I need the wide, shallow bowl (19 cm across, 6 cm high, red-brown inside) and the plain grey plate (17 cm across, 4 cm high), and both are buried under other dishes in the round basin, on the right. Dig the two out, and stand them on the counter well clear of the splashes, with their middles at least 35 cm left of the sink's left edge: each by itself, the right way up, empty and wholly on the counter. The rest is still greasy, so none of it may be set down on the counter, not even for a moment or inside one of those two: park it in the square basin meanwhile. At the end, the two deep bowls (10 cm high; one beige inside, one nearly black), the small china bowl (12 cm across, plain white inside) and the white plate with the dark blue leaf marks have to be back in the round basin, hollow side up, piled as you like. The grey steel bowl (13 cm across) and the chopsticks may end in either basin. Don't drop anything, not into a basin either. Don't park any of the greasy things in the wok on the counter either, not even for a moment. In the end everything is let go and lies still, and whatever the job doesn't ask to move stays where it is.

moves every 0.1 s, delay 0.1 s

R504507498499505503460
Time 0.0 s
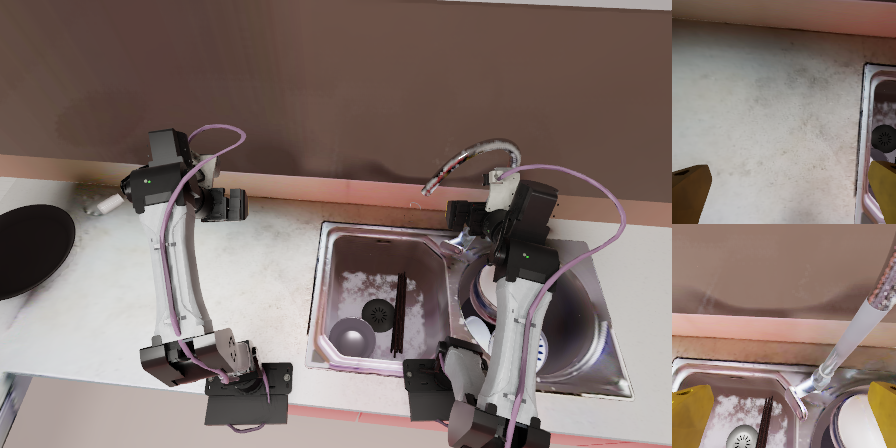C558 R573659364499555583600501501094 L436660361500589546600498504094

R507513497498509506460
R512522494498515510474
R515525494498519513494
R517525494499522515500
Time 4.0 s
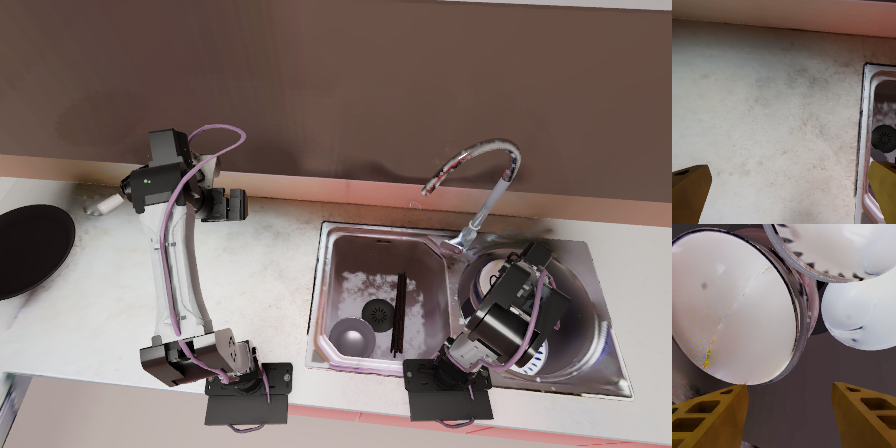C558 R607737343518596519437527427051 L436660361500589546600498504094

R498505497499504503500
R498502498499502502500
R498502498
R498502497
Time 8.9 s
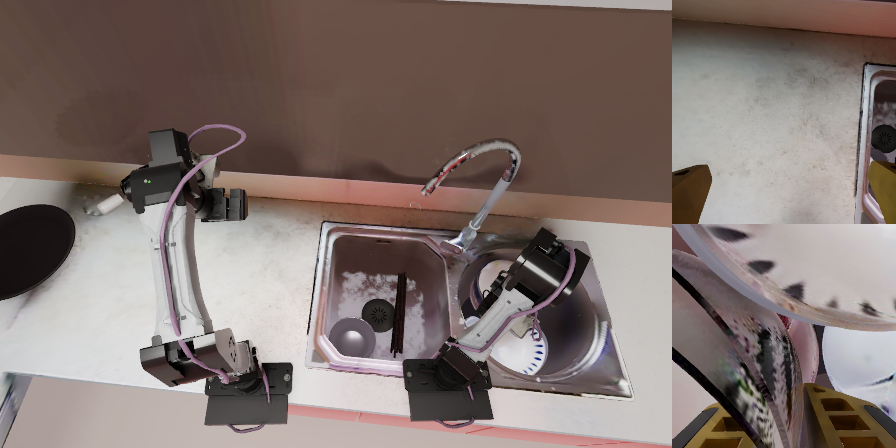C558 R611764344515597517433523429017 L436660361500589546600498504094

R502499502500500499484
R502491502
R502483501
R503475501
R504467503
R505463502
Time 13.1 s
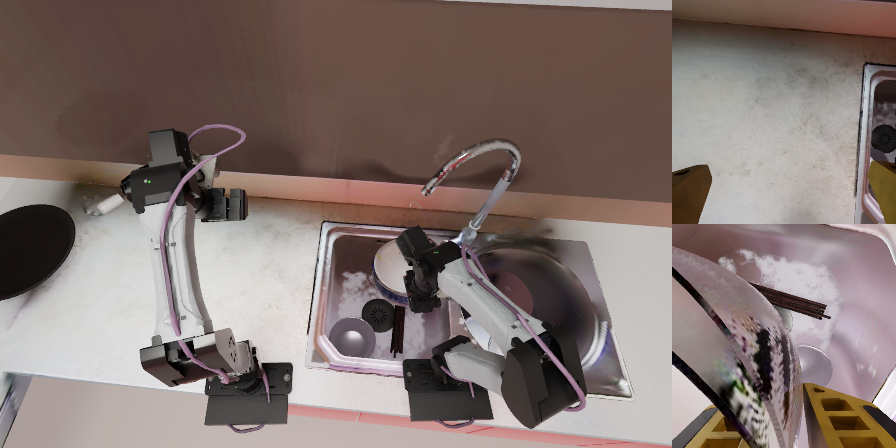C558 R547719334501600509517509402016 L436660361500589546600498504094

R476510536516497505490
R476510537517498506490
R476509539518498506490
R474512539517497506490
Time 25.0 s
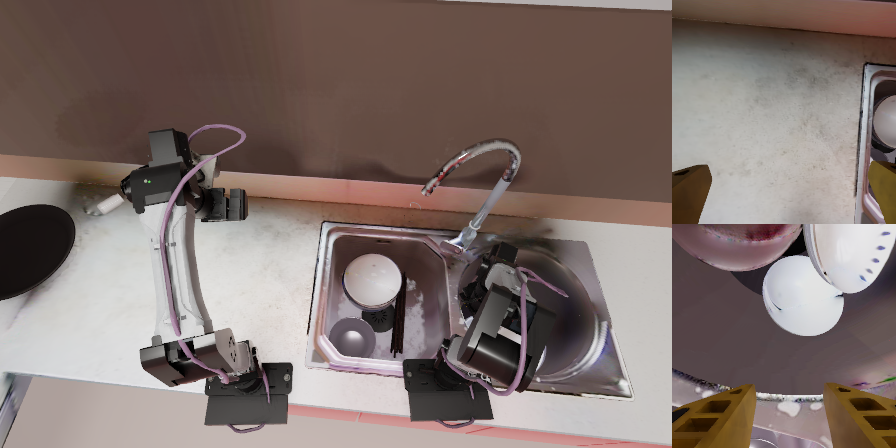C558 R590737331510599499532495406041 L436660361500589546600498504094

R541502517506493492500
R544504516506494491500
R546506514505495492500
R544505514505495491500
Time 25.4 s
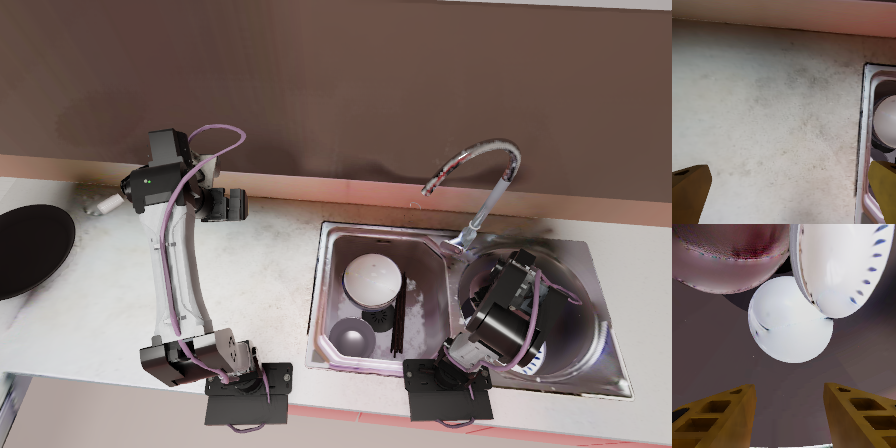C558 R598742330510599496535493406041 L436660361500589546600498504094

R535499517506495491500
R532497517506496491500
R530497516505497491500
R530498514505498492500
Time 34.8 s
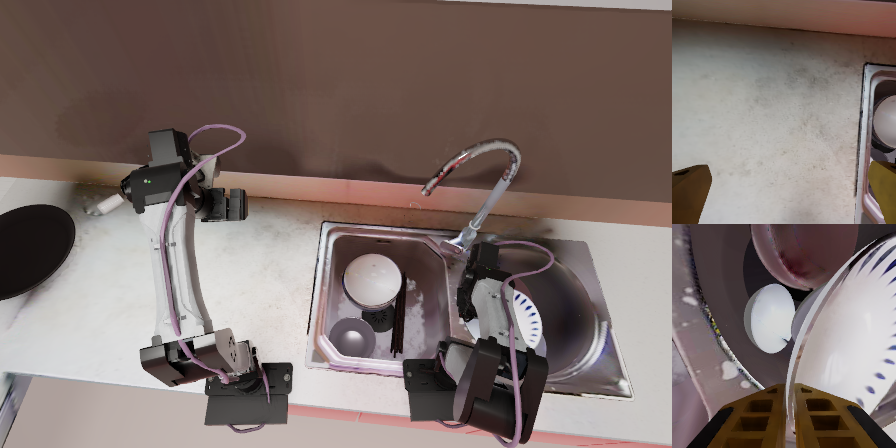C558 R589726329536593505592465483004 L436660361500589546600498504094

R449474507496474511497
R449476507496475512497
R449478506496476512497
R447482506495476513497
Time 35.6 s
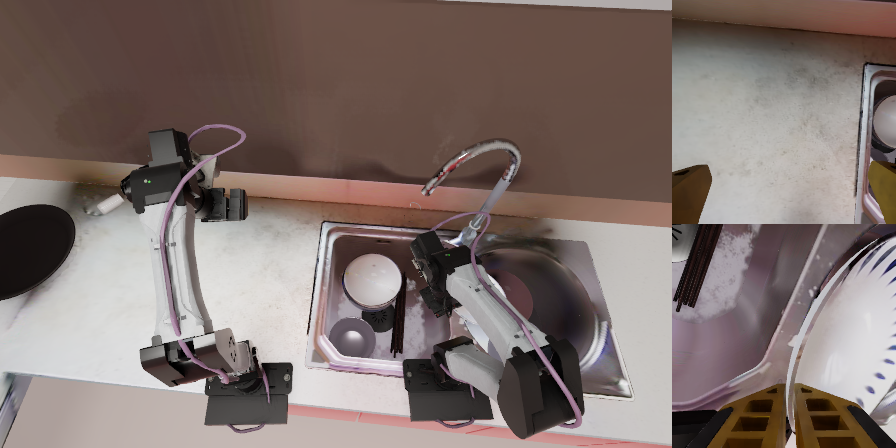C558 R566716331533594509585466541004 L436660361500589546600498504094

R441497509492477518497
R439501511491475518497
R437503514492474519497
R435505517493473520497
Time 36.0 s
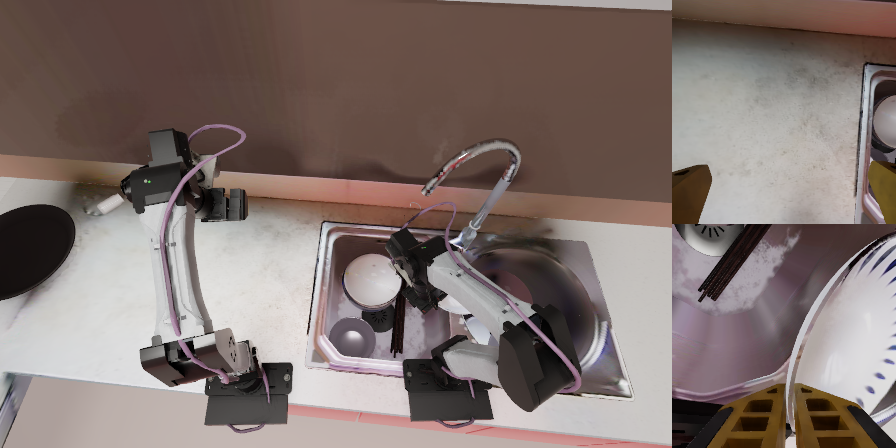C558 R556717334530595508574471561004 L436660361500589546600498504094

R434507518493472521497
R433509519493472522497
R434510519492472522497
R443505513494479521497
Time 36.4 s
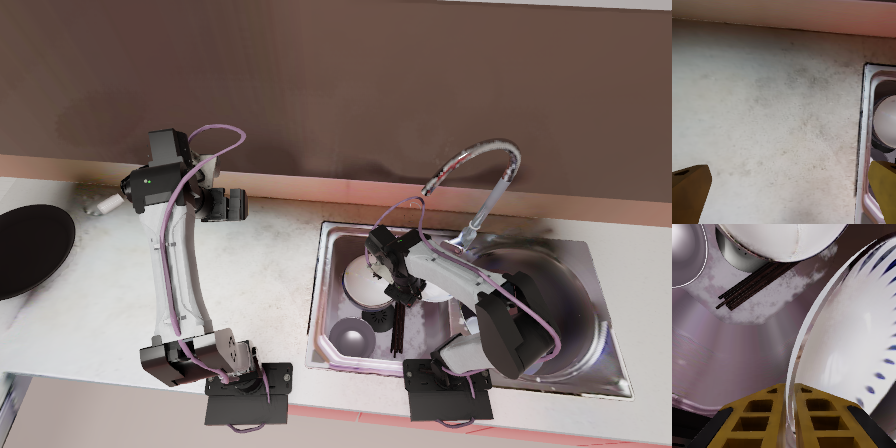C558 R545721340525597507557479579004 L436660361500589546600498504094

R446503511494480521497
R448502509495482520497
R449502509494482520497
R450501507494484519497
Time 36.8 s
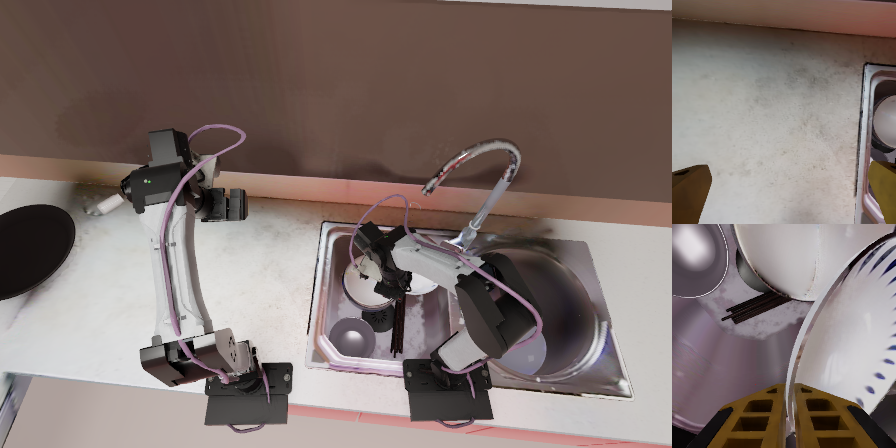C558 R538725344521598507544485588004 L436660361500589546600498504094

R453499505495486519497
R455497504495487519497
R458497502495489519497
R459496501494490518497
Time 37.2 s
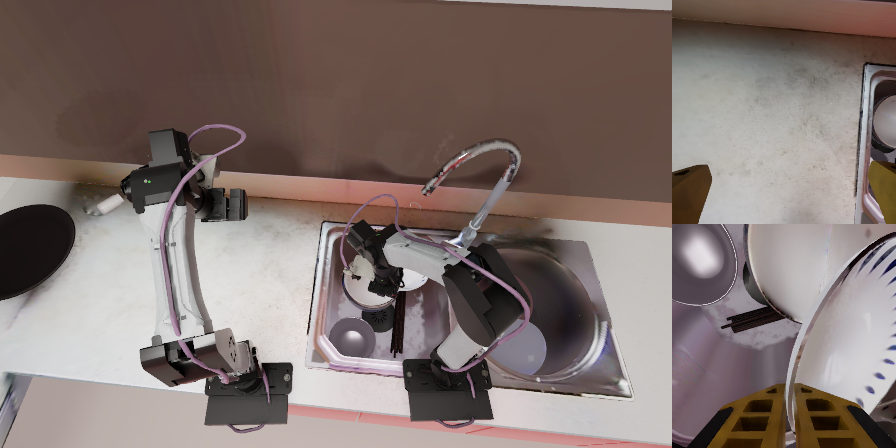C558 R533728346518598506535488593004 L436660361500589546600498504094

R459496501495490518497
R458496501495491518497
R459495500495491518497
R462494499495493518497
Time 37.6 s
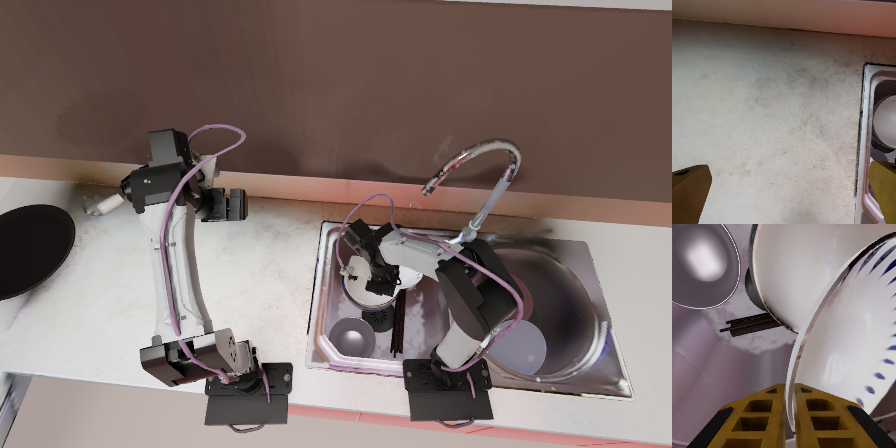C558 R531729348517598506530489595004 L436660361500589546600498504094

R464492497495494518497
R465491496495495517497
R466491496495496517497
R466491496495496517497
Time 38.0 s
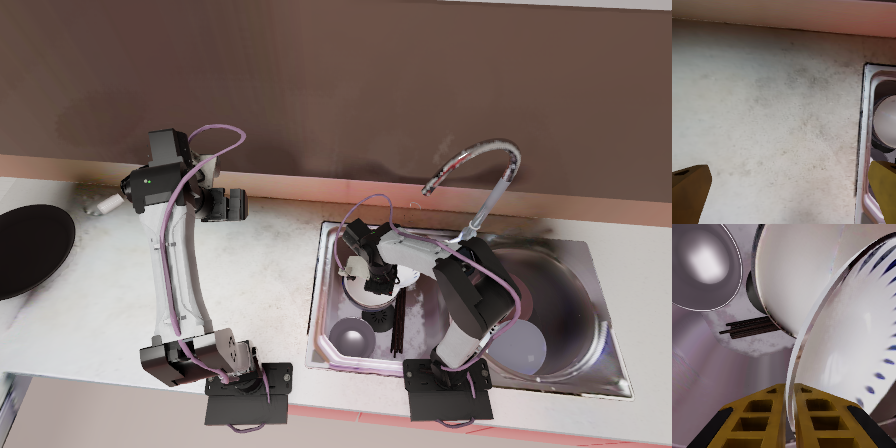C558 R530730348515599506528490596004 L436660361500589546600498504094

R470493495495497516497
R476496492495498513497
R482498491494499510497
R486498492495499509497
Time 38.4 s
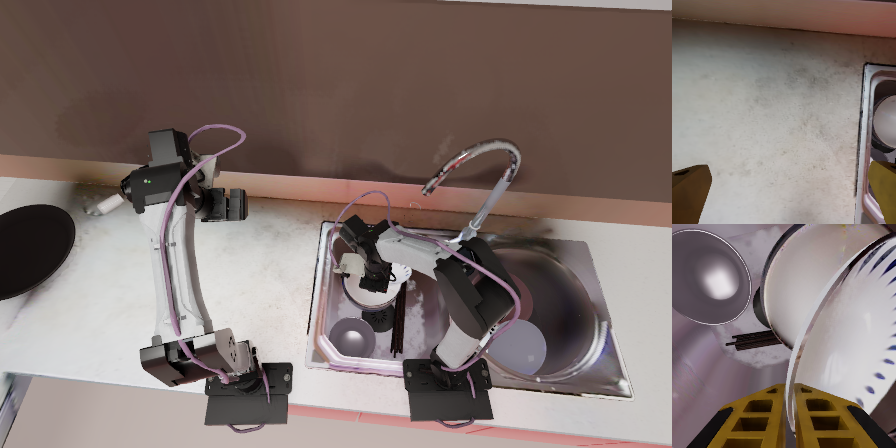C558 R525728349508600505526493596004 L436660361500589546600498504094

R489498494496500507497
R493499495497500505497
R496499497498500503497
R498499498
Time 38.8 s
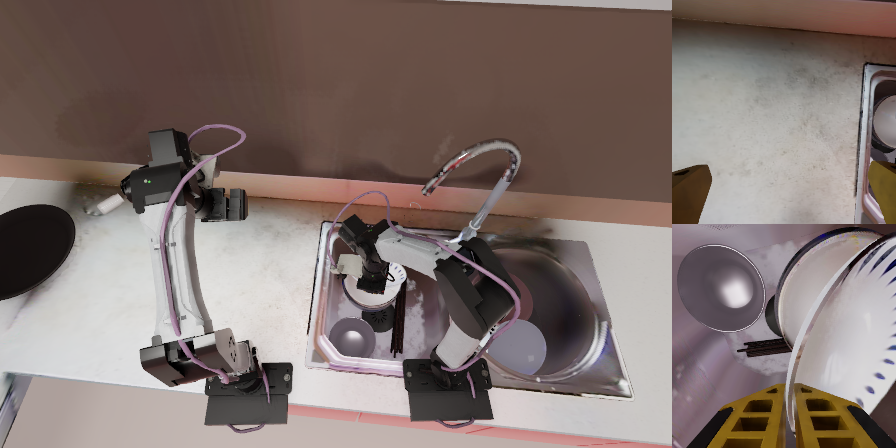C558 R522728347503600501525498597004 L436660361500589546600498504094

hold
hold
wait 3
R497512498502500498497
R493525495502499496497
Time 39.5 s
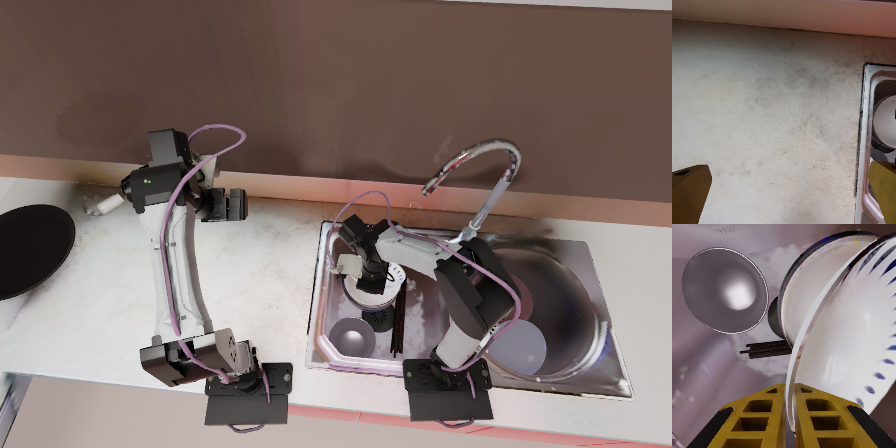C558 R522728347502600501525499597004 L436660361500589546600498504094

R492535495502499495497
R496541496501501494497
R503541500501502494497
R505536504502503496497
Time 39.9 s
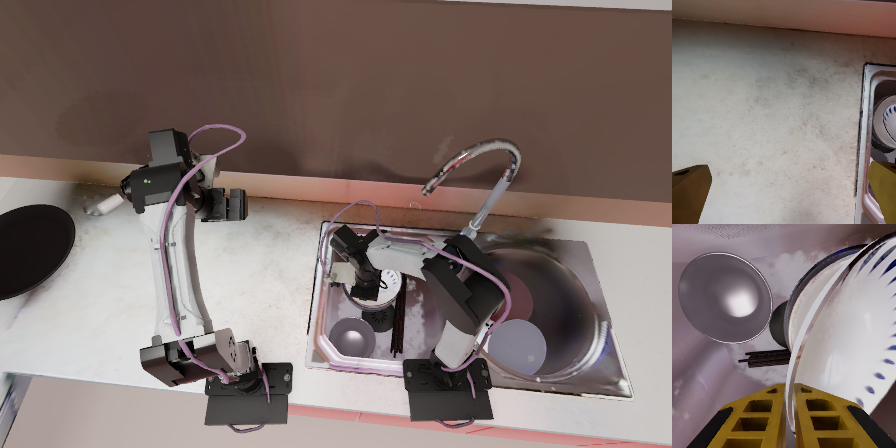C558 R518735345503600502521497598004 L436660361500589546600498504094

R504528504502503497497
R504525504502502497497
R506524503501502497497
R508524502500502497497
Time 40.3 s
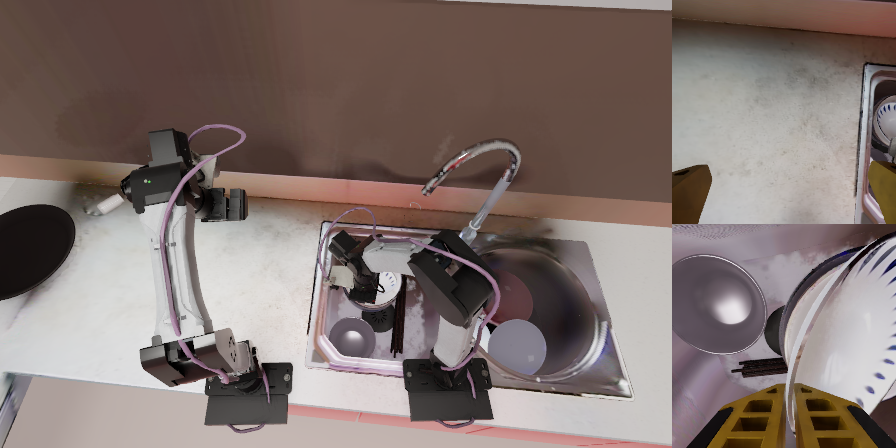C558 R518741346504600505522495597004 L436660361500589546600498504094

R509523500499502496497
R509520499499502496497
R509520499499502497497
R508520499499501497497
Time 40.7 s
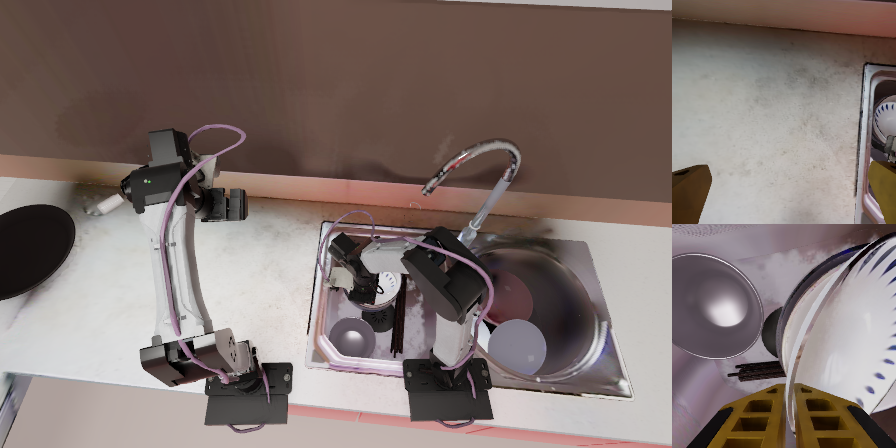C558 R518744347505600505522494597004 L436660361500589546600498504094

R507521499
R507519498
R507516498
R506513498
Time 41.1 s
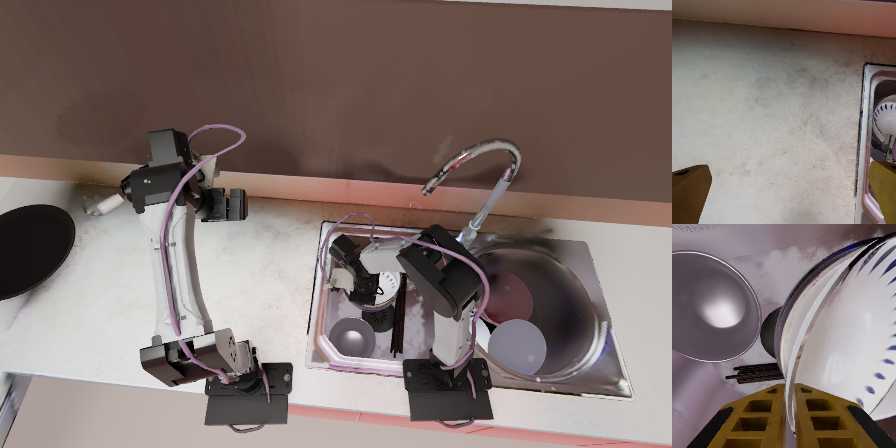C558 R519746347506600504523495597004 L436660361500589546600498504094

R505512498
R505512498
R505512498
R505511498
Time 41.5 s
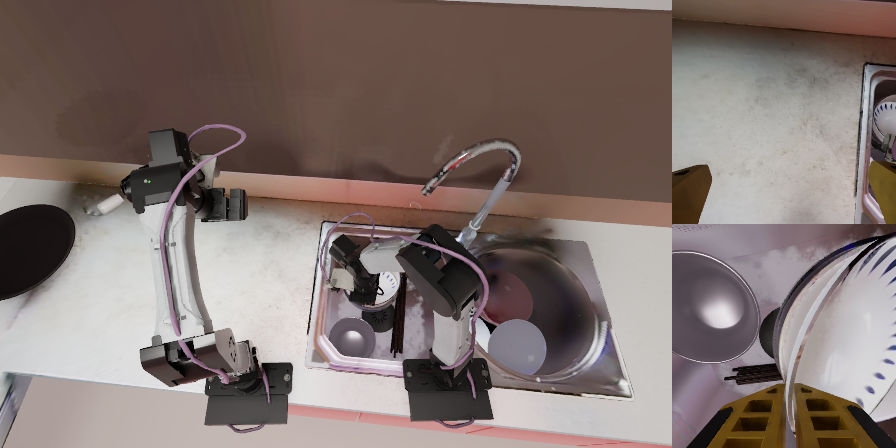C558 R519747347506600505523494597004 L436660361500589546600498504094

R504507498
R502503499
R501501499
R501501499
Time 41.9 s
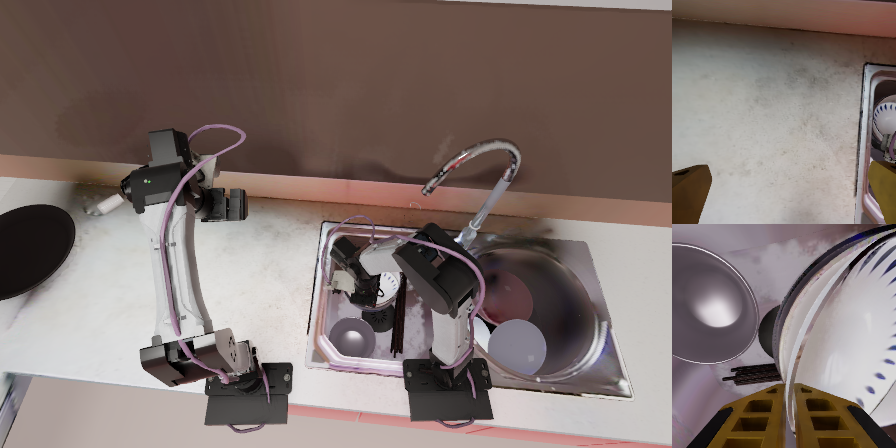C558 R520749347507600504523494597004 L436660361500589546600498504094

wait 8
R501501499500500500519
R501501499500500500519
R501500499500501500515
R502500497
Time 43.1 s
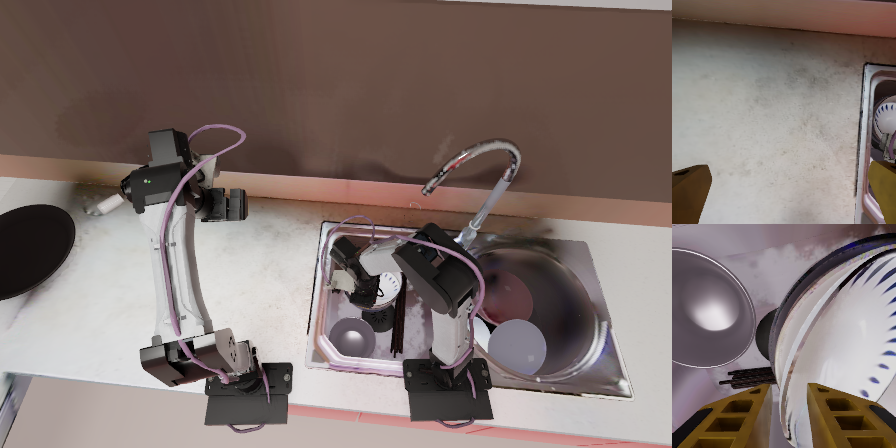C558 R519750348506600506522493597021 L436660361500589546600498504094

R502500497
R502500497
R501486497
R500472496
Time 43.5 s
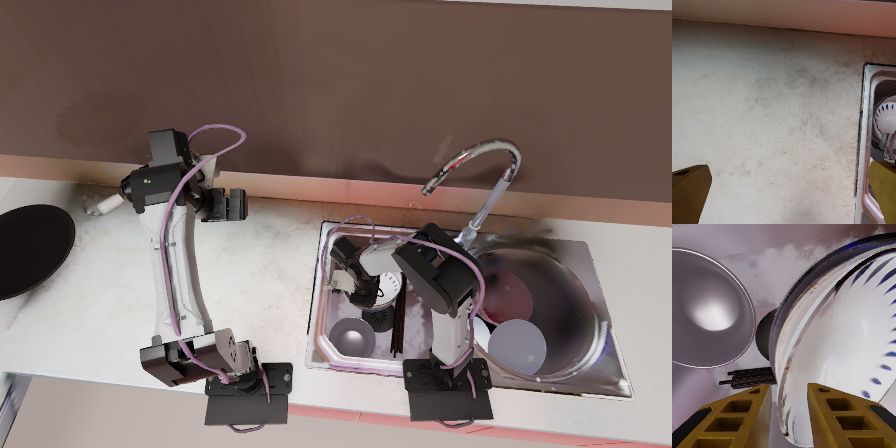C558 R519750348507600506522493597021 L436660361500589546600498504094

R508457493500507500500
R513444493503513501500
R524450490504520501500
R534461486504524500500
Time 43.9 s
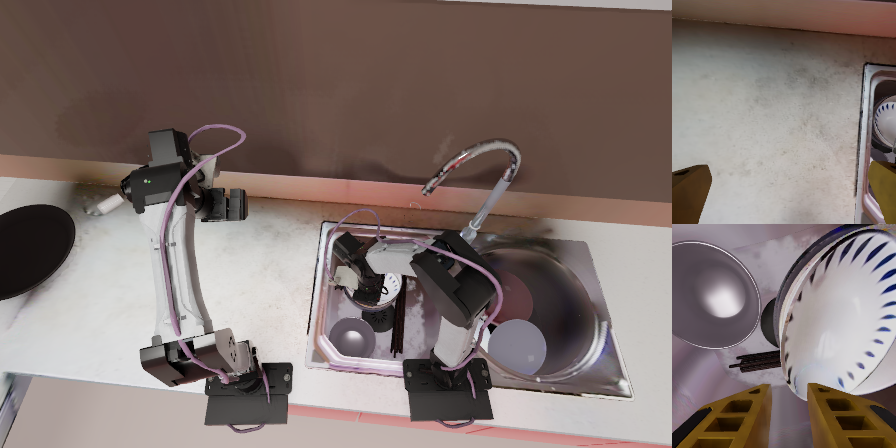C558 R522739346506600506528492596021 L436660361500589546600498504094

R529480486501519499500
R532487483500520498500
R532489485502522499500
R537487485504526499500
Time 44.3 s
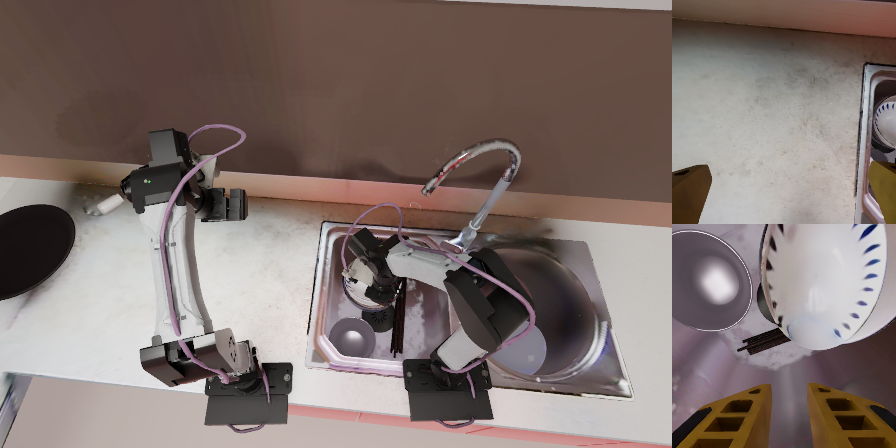C558 R531732343508599507547490588021 L436660361500589546600498504094

R539486486506528500500
R538488487506528500500
R538490486505528499500
R537492486505528499500
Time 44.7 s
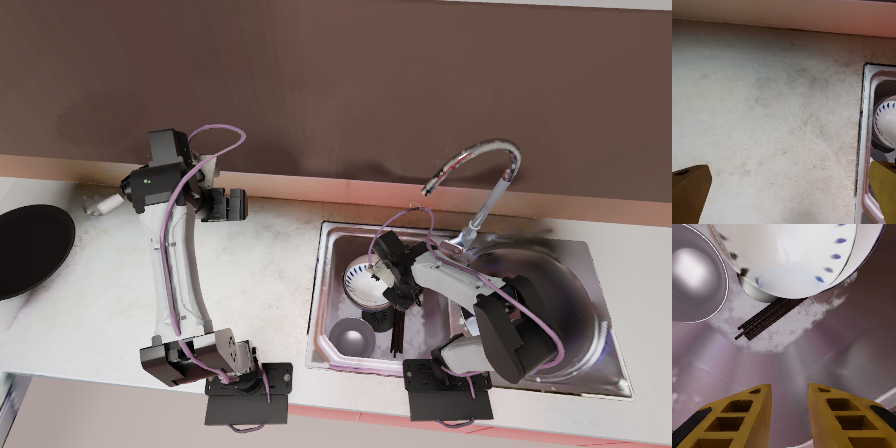C558 R544729339510599510569486571021 L436660361500589546600498504094

R536493486505528499500
R536494486505528498500
R536494487506528498500
R535496488506527498500
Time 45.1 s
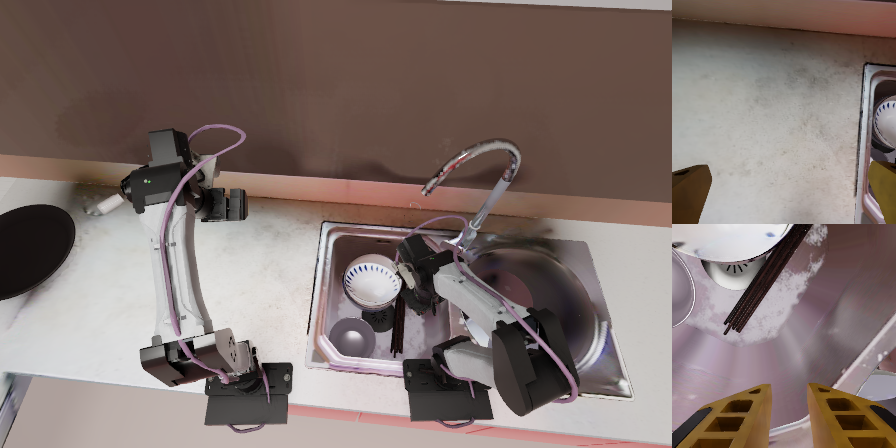C558 R556728335514598511586483547021 L436660361500589546600498504094

R535496488506527498500
R534497489505526498500
R533497490505526497500
R532499491505526497500
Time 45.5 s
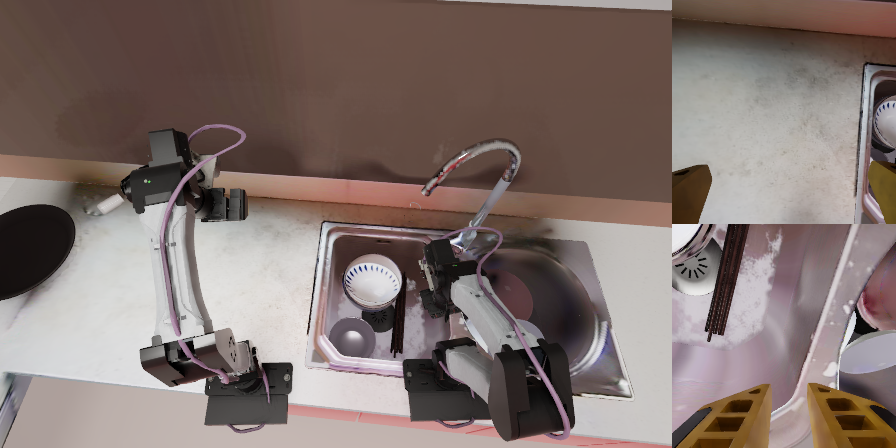C558 R567727332518598512596480519021 L436660361500589546600498504094

R531499492506526497500
R532500495506526497500
R532500499507526496500
R533502504506525496500
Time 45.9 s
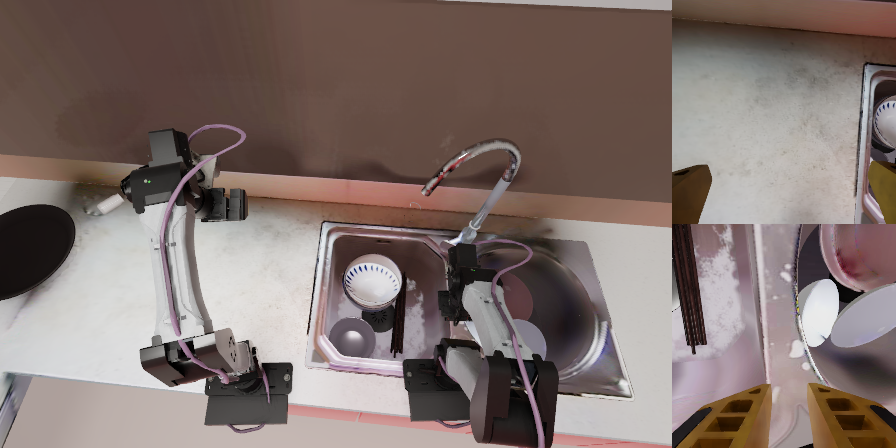C558 R577728328523597507597478490021 L436660361500589546600498504094

R533504507506525496500
R534506510506526496500
R535506513508526495500
R536507516508526494500
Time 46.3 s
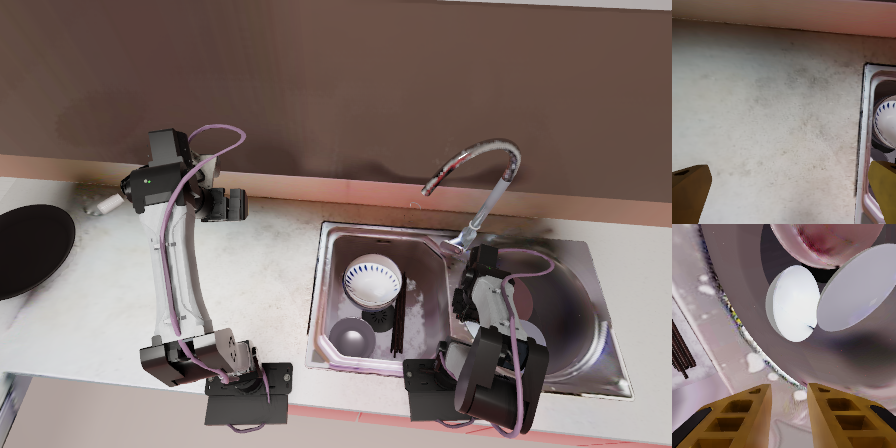C558 R587731327525597500590477464021 L436660361500589546600498504094

R538507518509527494500
R540509521509527493500
R542508524510528492500
R543510525510528491500
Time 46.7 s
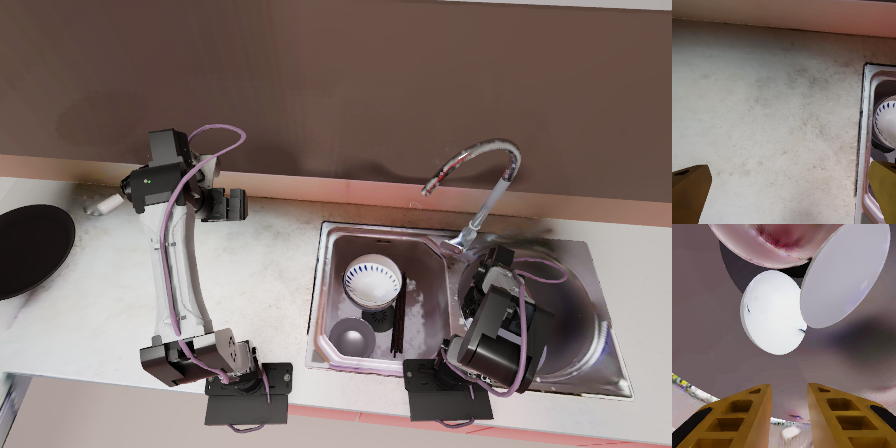C558 R595737328525596493577475441021 L436660361500589546600498504094

R542511524510528491500
R534505521509521492500
R531504519508518492500
R529503518507516492500
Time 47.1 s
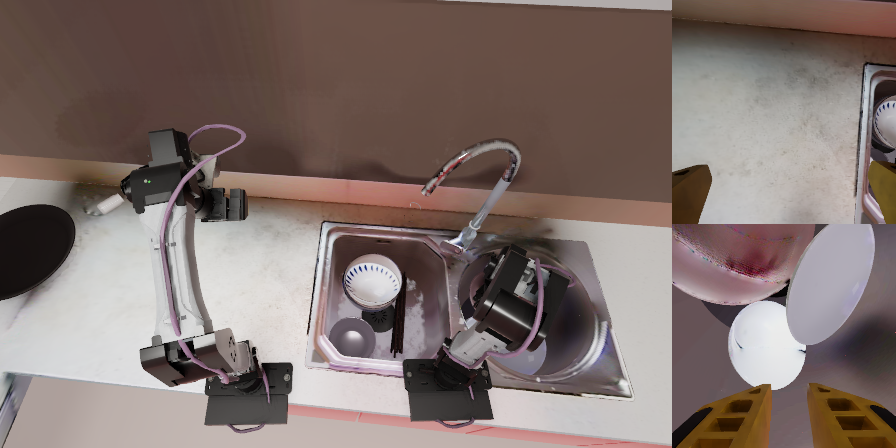C558 R604743332526596489560475424021 L436660361500589546600498504094

R528505516506516493500
R525504514505515494500
R522501513505512494500
R520500512505510494500
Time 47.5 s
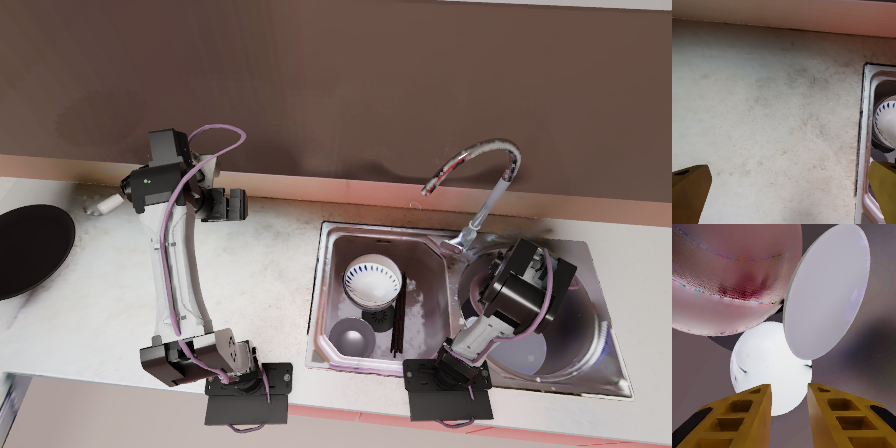C558 R609747334526596488548476416021 L436660361500589546600498504094

R518500510504509494500
R517500510504509494500
R517500510503508495500
R518500510503508495500
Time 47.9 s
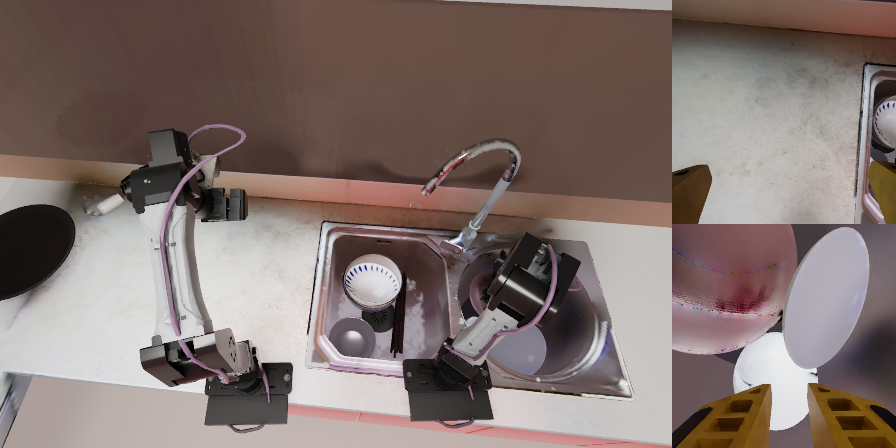C558 R611749335526596487541477412021 L436660361500589546600498504094

R516498509503507495500
R513496508503505495500
R510495507503503495500
R510495507502502495500
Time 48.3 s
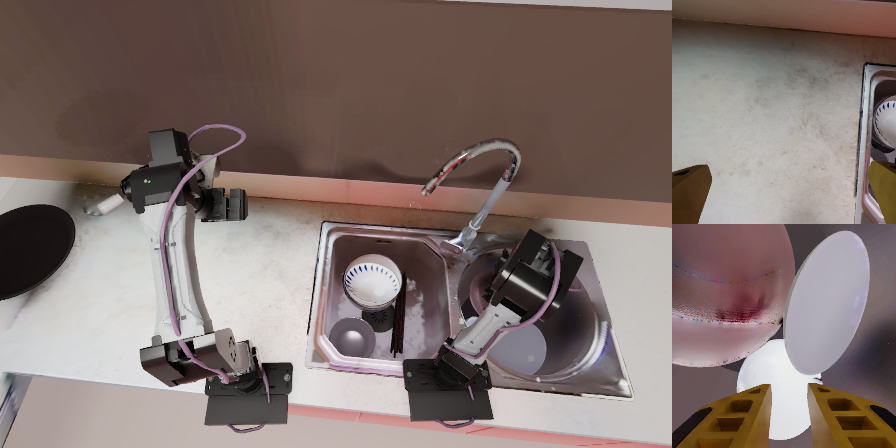C558 R613750336526596486537477410021 L436660361500589546600498504094

R510495506502502495500
R509495506502502496500
R508495506502502496500
R506496505501501497500
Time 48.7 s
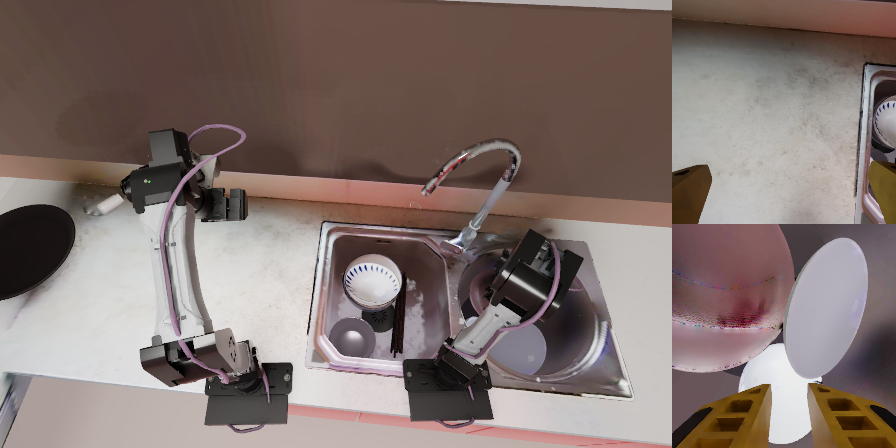C558 R614749337528595487535477409021 L436660361500589546600498504094

R503498502
hold
hold
hold
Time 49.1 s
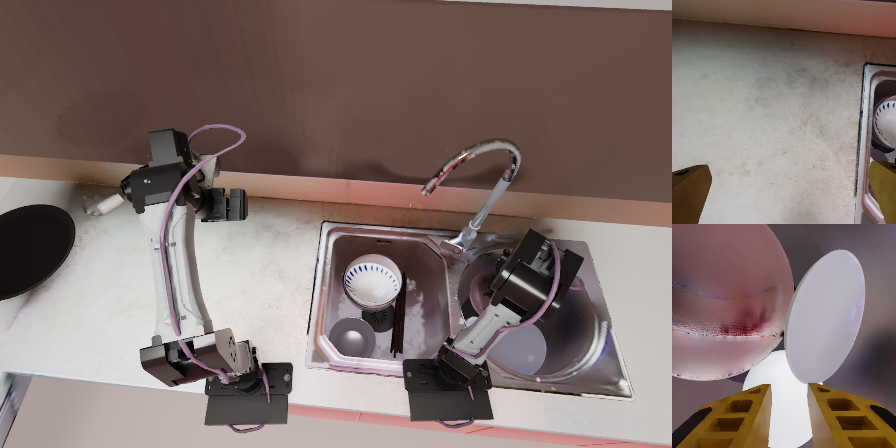C558 R615749337530595487534477409021 L436660361500589546600498504094

R505512498501501503508
R509524496502502506508
R511534496502501507505
R509534499503499506500
R505523505504497503500
